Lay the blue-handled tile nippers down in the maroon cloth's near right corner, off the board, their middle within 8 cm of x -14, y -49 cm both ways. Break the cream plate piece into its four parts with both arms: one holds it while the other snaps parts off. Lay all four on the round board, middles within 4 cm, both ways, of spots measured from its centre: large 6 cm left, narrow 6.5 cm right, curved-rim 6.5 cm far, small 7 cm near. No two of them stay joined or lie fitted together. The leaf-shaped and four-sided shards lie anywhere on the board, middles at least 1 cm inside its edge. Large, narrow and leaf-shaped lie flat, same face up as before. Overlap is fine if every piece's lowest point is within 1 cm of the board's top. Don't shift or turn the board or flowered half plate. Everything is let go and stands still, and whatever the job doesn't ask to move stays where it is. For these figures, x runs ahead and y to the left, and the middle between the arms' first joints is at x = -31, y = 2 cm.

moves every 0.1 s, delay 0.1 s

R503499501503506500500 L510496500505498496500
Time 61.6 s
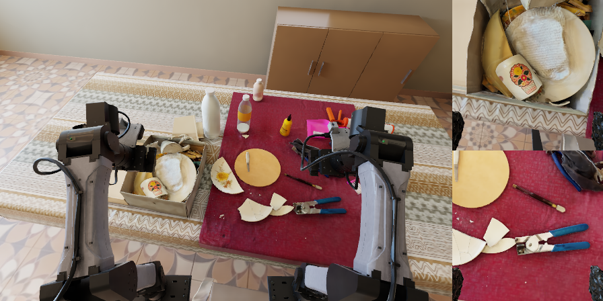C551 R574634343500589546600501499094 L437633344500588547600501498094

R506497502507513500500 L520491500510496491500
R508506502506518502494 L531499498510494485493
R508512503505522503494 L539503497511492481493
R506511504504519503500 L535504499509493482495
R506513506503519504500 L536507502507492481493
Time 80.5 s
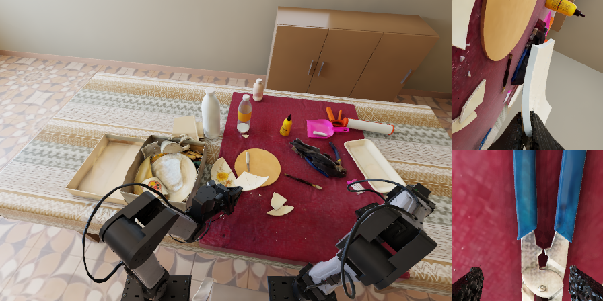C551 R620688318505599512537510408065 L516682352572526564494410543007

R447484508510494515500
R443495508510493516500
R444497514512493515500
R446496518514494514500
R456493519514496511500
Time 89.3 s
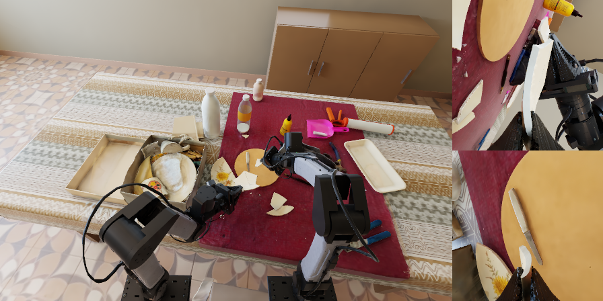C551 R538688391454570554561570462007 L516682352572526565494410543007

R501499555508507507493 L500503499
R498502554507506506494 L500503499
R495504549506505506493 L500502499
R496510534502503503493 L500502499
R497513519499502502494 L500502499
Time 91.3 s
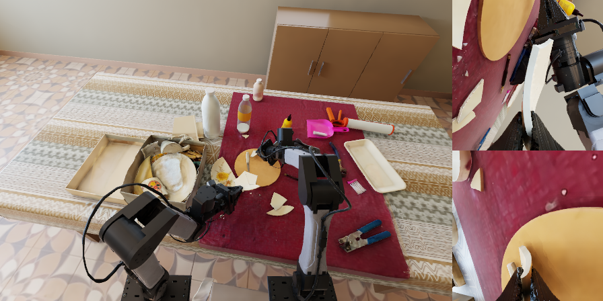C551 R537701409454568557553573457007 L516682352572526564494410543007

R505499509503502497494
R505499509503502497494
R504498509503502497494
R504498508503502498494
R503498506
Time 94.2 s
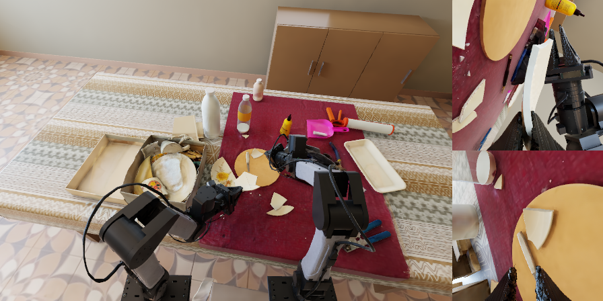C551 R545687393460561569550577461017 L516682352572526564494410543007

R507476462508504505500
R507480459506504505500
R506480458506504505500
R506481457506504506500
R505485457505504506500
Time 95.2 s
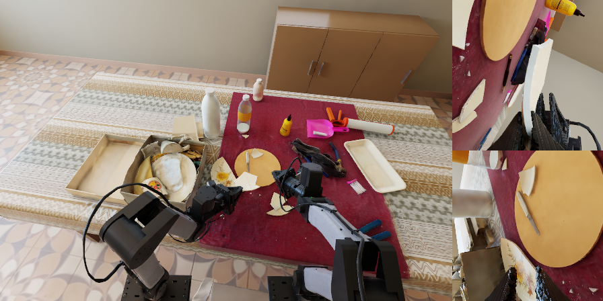C551 R547677363464551578539584463020 L516682352572526564494410543007

R494507462496507503500
R493507464496508504508
R491507464496510504508
R484507461498508505513
R486503467500508505510
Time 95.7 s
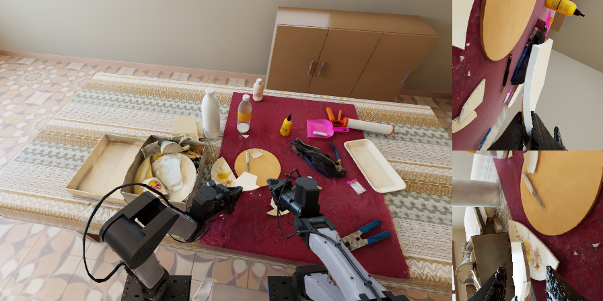C551 R538673350464546581534588466036 L516682352572526564494410543007

R492506476499509504505
R499511483497509502500
R501516492497507501500
R503519498497506500500
R501519500497504500500
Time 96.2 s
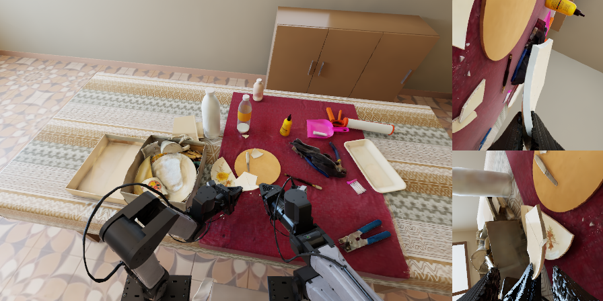C551 R533672345465543583529589466041 L516682352572526564494410543007

R498513503
R498507503502501501500
R500503502503501502500
R502501500504502502500
R500500498502500502500
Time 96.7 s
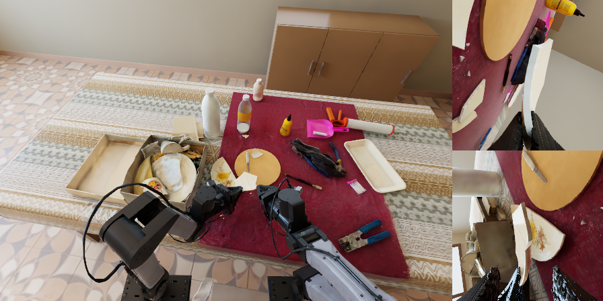C551 R531675346465545582529589464041 L516682352572526564494410543007

R498501496500499502500
R496500495499497502500
R496500495499497502500
R497500495
R498500496
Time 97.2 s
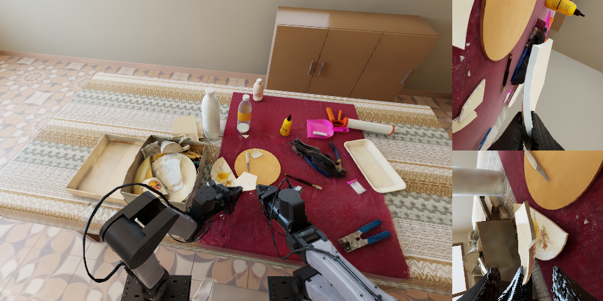C551 R530675346464545582529589464041 L516682352572526564494410543007

R499500496
R499500496
R499500496
R500500497
R500500497
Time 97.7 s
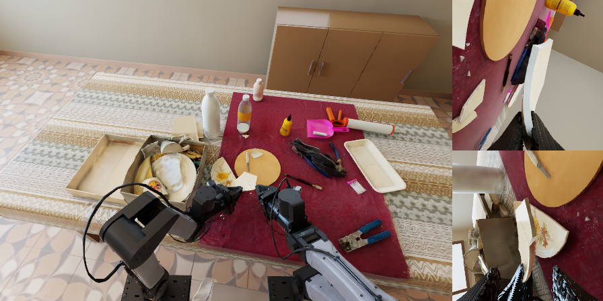C551 R530675346463545581528589464041 L516682352572526564494410543007

R501501498
R501501498
R501502499
R501502499
R501502500
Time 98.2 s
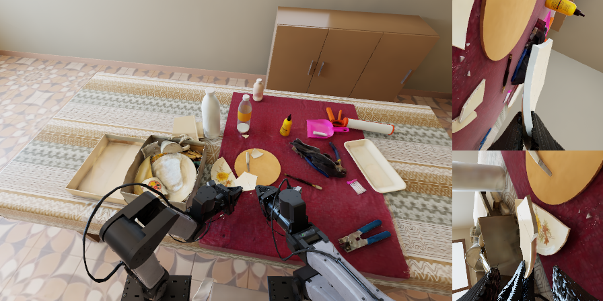C551 R530675345462545581528589464041 L516682352572526564494410543007

R500502500
hold
hold
R501502500
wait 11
R497496508
R494492515
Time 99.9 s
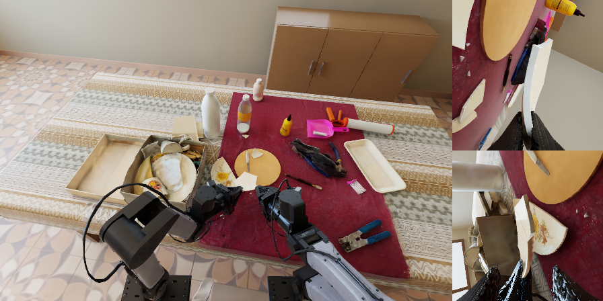C551 R530676345462545581528589463041 L516682352572526564494410543007

R491495521498500499500
R488492526498500499500
R488487526500500500500
R490485524502500501500
R492483518503500502500
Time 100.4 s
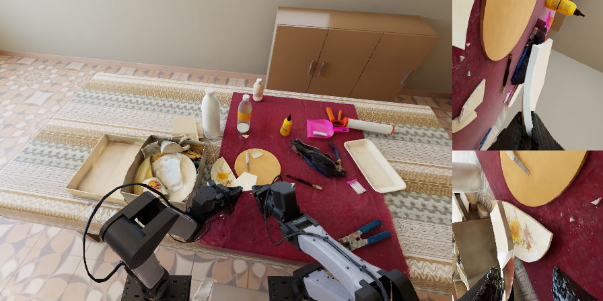C551 R528682350465557574533582453041 L516682352572526564494410543007

R494482514505500502500
R496487508504499502500
R498494504502500501500
R498495503502500501460
R498495503502499501460
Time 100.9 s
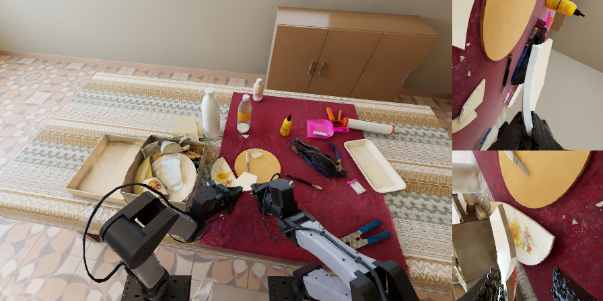C551 R527682351464557574533582453019 L516682351572527564495410544007

R499495503502500501481
R500498502501500500495 L500496502
R499498501501500500495 L500496502
R499498502501500500495 L500496502
R503509492492501498495 L500496502
R508520482484502495495 L500496501
R508518480476503493495 L500496501
R509516478470504491495 L500496501
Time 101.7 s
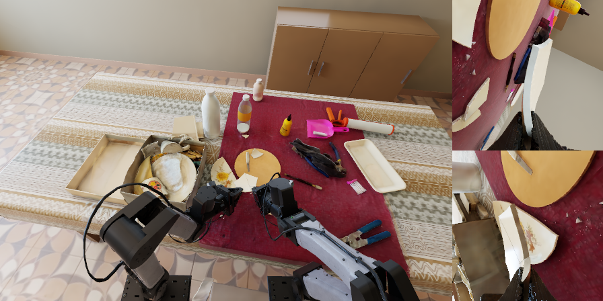C551 R527682351465560572532580449005 L516683351573528562496411545007

R507512478465504493495 L499496502
R504508478463504495495 L499496503
R506505469475498496496 L499497503
R506503461487491498495 L500497502
R515507477498486500495 L503493501
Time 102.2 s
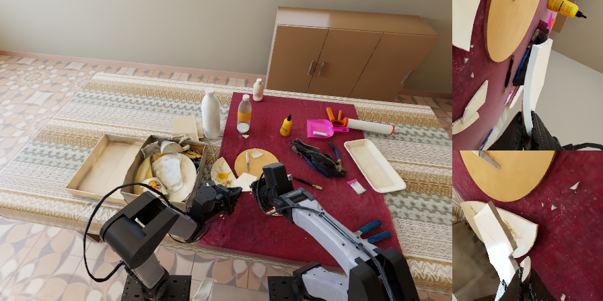C551 R527682347469578554534562429005 L515683352572527564495410544007

R521508500505483501496 L505490501500502500493
R520511514507483501495 L506489501
R515509522511479501496 L503490498495503501493
R513505527516476502496 L500496494490505503493
R512501525516478502496 L498502492488505504493
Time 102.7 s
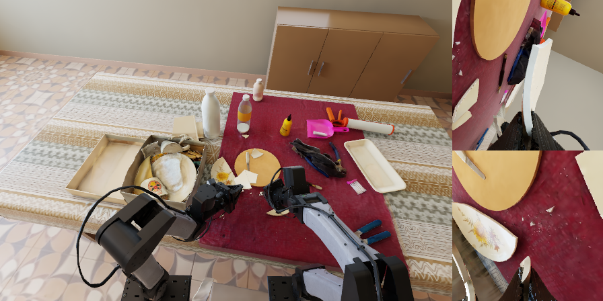C551 R538686350461575553542566438005 L516679352572526565494410543007

R504496531518479502496 L498500493488505503493
R495491537519479501496 L499498493489505502493
R492488543520480501496 L500494494490505501493
R487490547519481501496 L502495495492505500493
R482492546518481502496 L503500494493505501493
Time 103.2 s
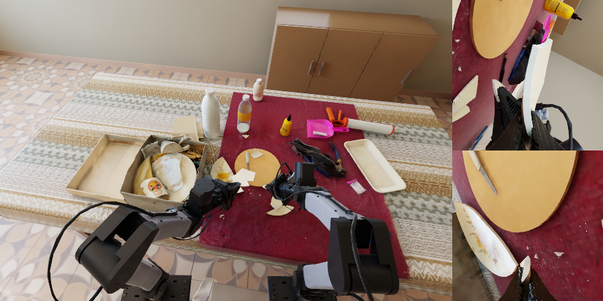C551 R540691362449568553551573455005 L513675353571531563495412548007

R480496538514483502496 L504505493493505501493
R483502526508487501496 L503509492493505501493
R487503517505491501496 L503510493494505500493
R488505512502493501496 L502512492494504500493
R490506509500495501496 L502514492494504501493
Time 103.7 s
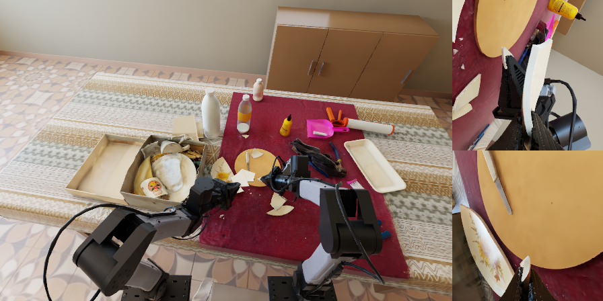C551 R537696370443565550555575464005 L513676352571533562496414550007

R491503509500496501496 L502515492494504501493
R492500508501496501496 L502515492494504501493
R493500508501496502496 L502515492494504501493
R494500507501496502496 L502515492494504501493
R494498507501496502496 L502515492494504501493
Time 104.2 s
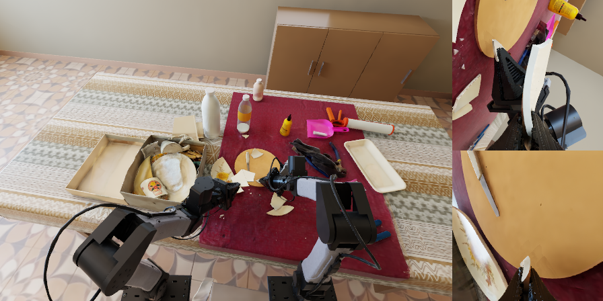C551 R536700370443567547555574461005 L513677352572533561497414551007

R494495506502497501496 L502513492495504501493
R497494508502499500496 L501510494496502501493
R499496508502500499496 L500506496497501500493
R501497509501501499496 L500504498
R501497509 L500504498
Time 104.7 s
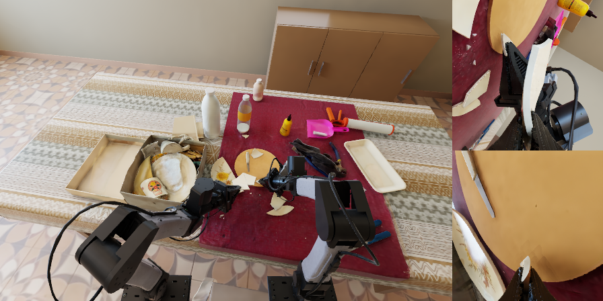C551 R537701370443568547555574461005 L514679350574535558498416554007

R500497508 L499503499
R500496508 L499502500
R499496508
R499496508
R499496508
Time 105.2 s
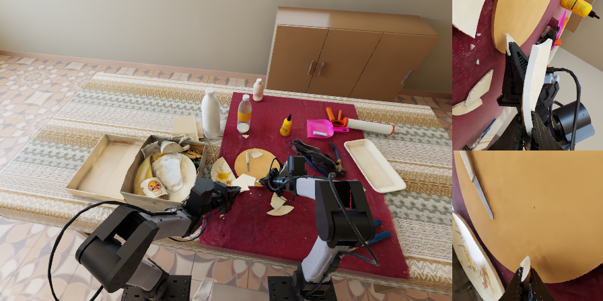C551 R537701371444568547555573461005 L514680350573536557498416555007

R499497506
R499500503
hold
hold
hold
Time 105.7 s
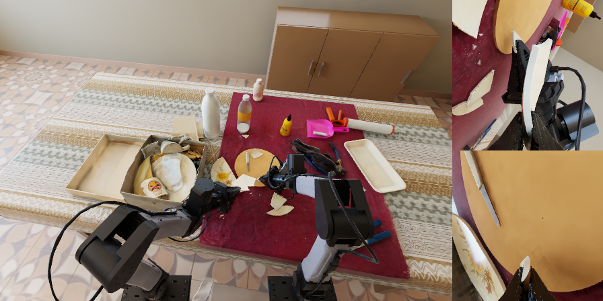C551 R537700372444567548555574461005 L514680350573536557499416555007

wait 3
R500500499500500500514
R500499499500500500512
R500499499500500500510
hold
R504497496500501500500
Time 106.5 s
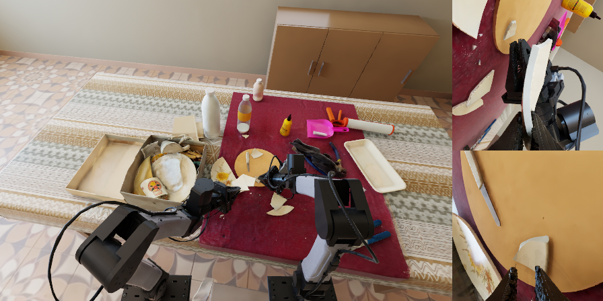C551 R537700373444567548555574461016 L514680350573536557498416555007

R507494492501503500500
R510493485499503500500
R511492477497504500500
R514484474500504500500
R518480472502505501500
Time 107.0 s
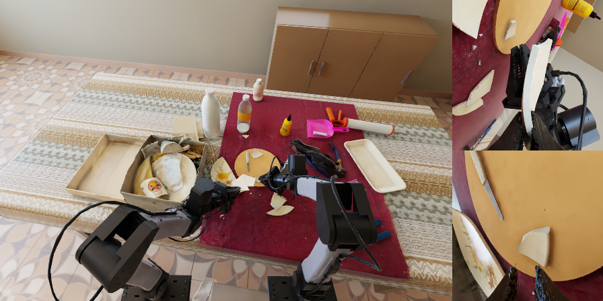C551 R538697370444567550555574462016 L514680350573536557498416555007

R515474475505505507505
R508469478507503513505
R497471475506499520510
R489471473507496524508
R486471473508494526512
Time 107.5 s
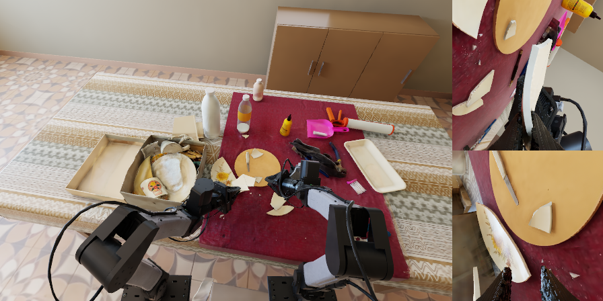C551 R541688362440556556543583463028 L514680350573536557498416555007

R485469474509493527508
R482475479508492526510
R479482484506491525506
R483486489505493519500
R486494492503494515500
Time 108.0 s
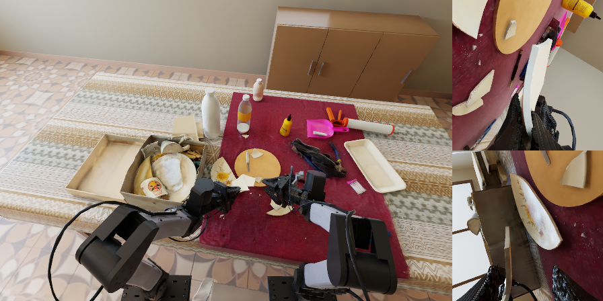C551 R536683356424534555519593468041 L514680350573536557498416555007

R489498493501496511500
R489502493500496509500
R491502492500496507500
R493500492501497505500
R496498491501497503500
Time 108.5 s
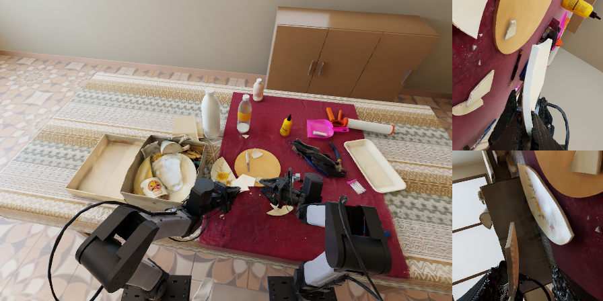C551 R533684356421528554510594467041 L514680350573536557498416555007

R497494495504497501500
R497491499507496500500
R498491499507496500500
R498491499506496500500
R498492499506497500500
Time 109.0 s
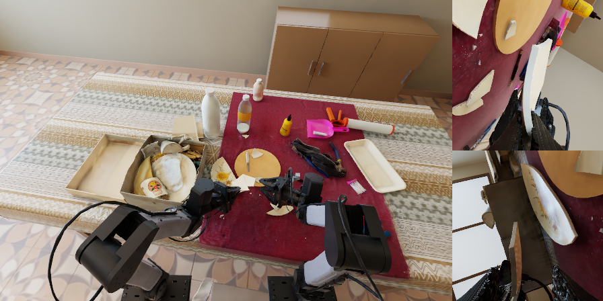C551 R533683356420527554510594468041 L514680350573536557498416555007

R498493499506497500500
R498493498505497500500
R498494498505497500500
R498495498504497500500
R499496498504498500500
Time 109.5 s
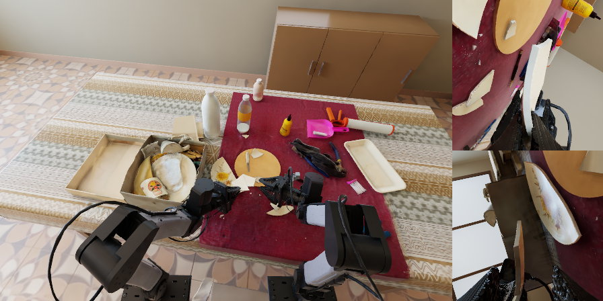C551 R533682356419525553510595471041 L514680350573536557498416555007

R499497499
hold
hold
hold
R501502499
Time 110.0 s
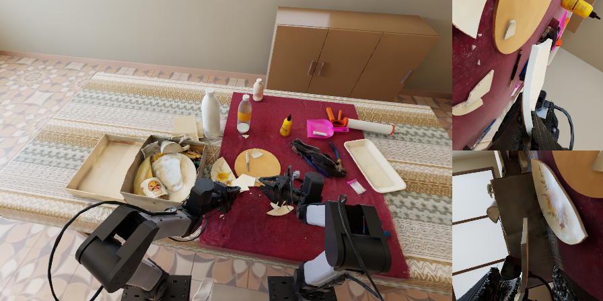C551 R532681357419524553511596474041 L514680350573536557498416555007

R501502499
R500502499
R500502498
R500502499
R501502499
R500502499
R500502499
R500502498
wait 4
R497496507501499500500
R494492513503498499500
R488494516502496500500
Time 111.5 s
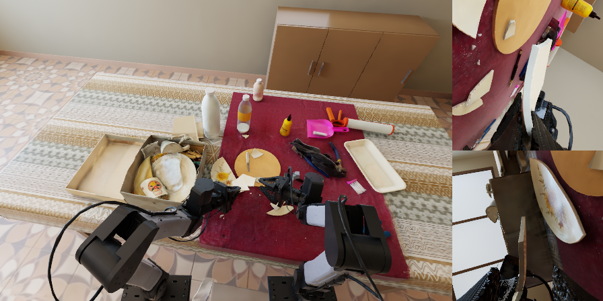C551 R532681356418524553511596474041 L514680350573536557498416555007

R483496517501494500500
R481500516500493500500
R481500515500493500500
R483499514500494500500
R485498512500495500500
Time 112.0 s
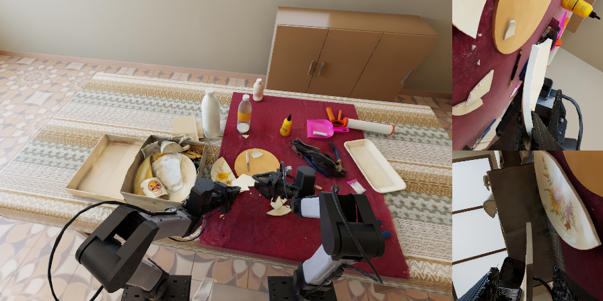C551 R525681361414524546513596475041 L514680350573536557498416555007

R490498509500497500500
R494499507
R497504501497499500500
R498508497496499500500
R498508497496499500460
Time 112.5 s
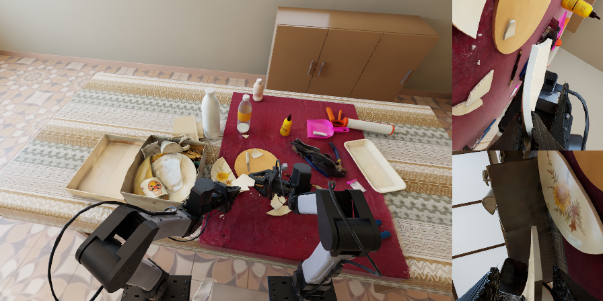C551 R523681361413523544514596476041 L514680350573536557498416555007

R498508498496499500460
R498508498496499500481
R497505497497499501495 L500503498
R497505497497499501495 L500503498
R497505497497499501495 L500503498
R501509494495499493495 L500503498
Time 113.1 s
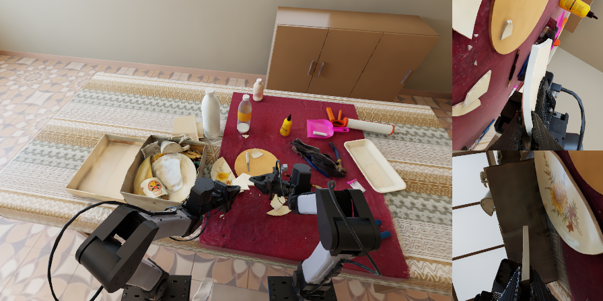C551 R523682361414524544514596474006 L514679350573536558498416554007

R504513491494499485495 L500502498
R506511491496496478495
R508507491499494474495 L501496501
R508506492501493472495 L500496502
R510505491502492471495 L500497501
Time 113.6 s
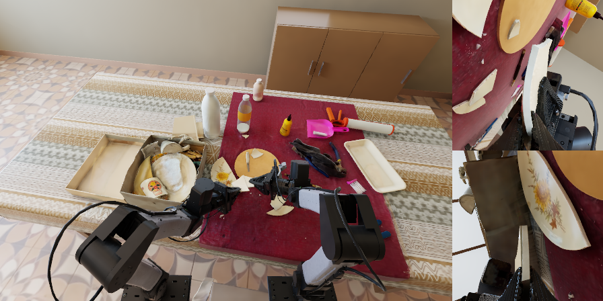C551 R524684360417541539533591475005 L514680350574538556499418557007

R512510492500492474495 L500497501
R514514492498492478495 L500497501
R520508498497496487495 L500506500501501502493
R527499507499499495495 L499518499499502506493
R532497521502505496495 L497522503498501508493
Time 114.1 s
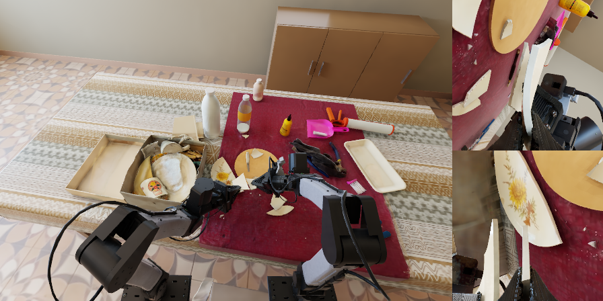C551 R528686360424557533553582480005 L514680350573536558499416554007

R535497531504510495495 L495522507499499510493
R532498537505512494495 L494516512500497509493
R526497534505510494495 L494511513500497508493
R530496540506513493495 L496511519501498510493
R534495544507515493495 L498514523501499512493
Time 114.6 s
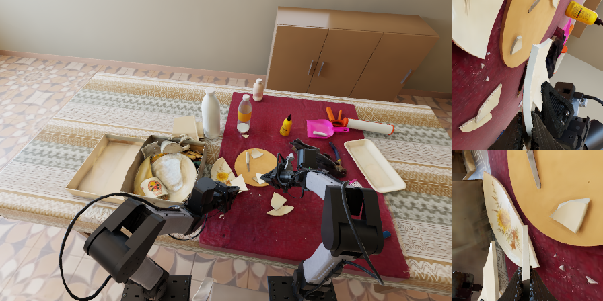C551 R537688368430559541554581477005 L513683354569540560505414551007

R539495549507517493495 L498519526500500515493
R535495543506516494495 L497520520498501514493
R536494543506516494495 L496522522498501516493
R537494545506516494495 L496523525499501517493
R540494548506517494495 L497525529499501518493
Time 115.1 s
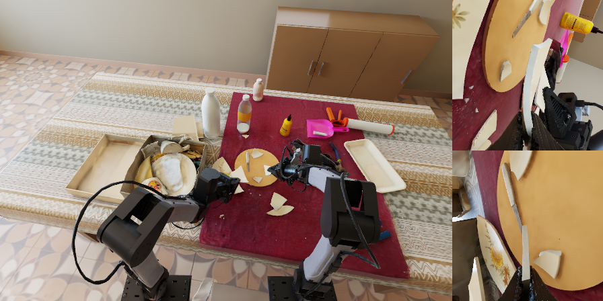C551 R547690380440561552555579471005 L514685365564544563516412545007

R541499550505518495495 L497526533500501520493
R540504549504518495495 L497527536501501521493
R534503542504515496495 L496525529500501519493
R519510531501509497495 L496530526498501517493
R506515523498504498495 L498534525496502516493
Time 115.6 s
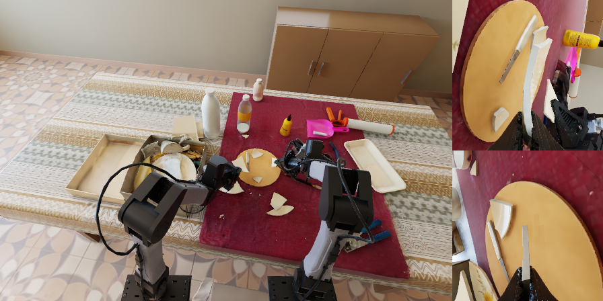C551 R555696392449563559553577464005 L516689379557549566531413537007

R503510519499503498495 L498531518495501513493
R506506515500503498495 L498534509492501510493
R506502512500503498495 L497536501490501507493
R506501511500503498495 L498532500491500506493
R506501510500503498495 L496530497491500505493
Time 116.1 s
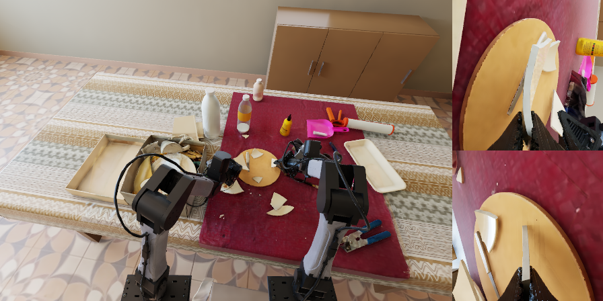C551 R556700394449564558552576462005 L517696385553554565539416538007

R506500509500504498495 L496525496492500505493
R503499507500502500495 L496521497493500504493
R499497506501500502495 L496519497493500504493
R499497507 L498513497493501502493
R499497507 L500508496494501501493
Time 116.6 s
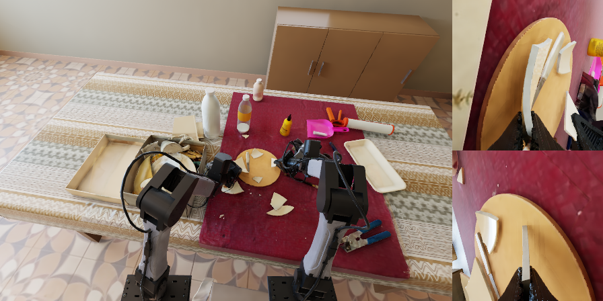C551 R555700394448563558552577462005 L517699385553556564540417539007

R501497507 L501506496494501500493
R501497507 L501504495494501500493
R501497507 L502501495494502499493
R501497506 L503499495494502498493
R502497505 L503498495494502498493
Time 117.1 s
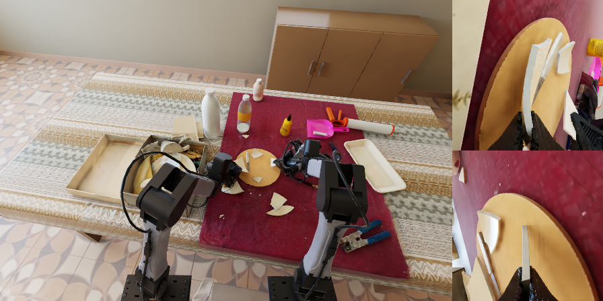C551 R555700395447563558551577463005 L517699385553556564540417539007

R501497504 L503498495494502498493
R501497503 L503498495494502498493
R501497502 L503498495495502498493
R501499501 L503498496495502498493
L502498496495501499493
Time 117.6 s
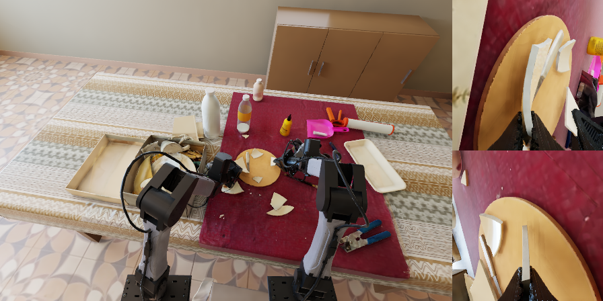C551 R555699396448562558551578462005 L518699384554556563539417540007

R501499501 L500498497496501499493
R501498501 L499498497
R501499501 L499498498
hold
hold
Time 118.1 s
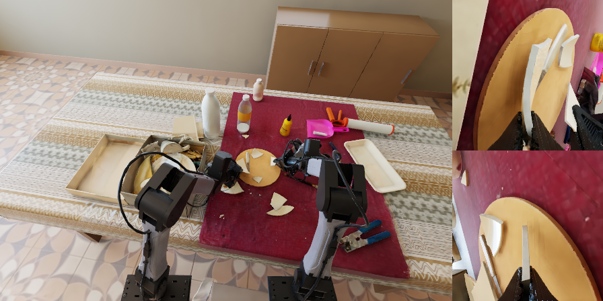C551 R555699396448562558551578462005 L518698383555558560539418543007

hold
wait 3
R500499500500500500514 L500500501501500501514
R500499500500500500512 L500500500501500501512
R500498500500500500509 L500499500501500501510
hold
